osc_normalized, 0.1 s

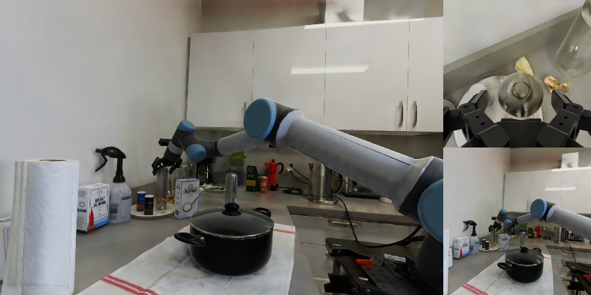R 906 -457 184, 54 -31 -78, -50 -87 0, 85. Camera 401 528 320, 21 -98 0, -98 -21 4

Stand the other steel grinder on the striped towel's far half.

[0.000, 0.000, 0.000, 0.000, 0.000, 0.000, -0.99]
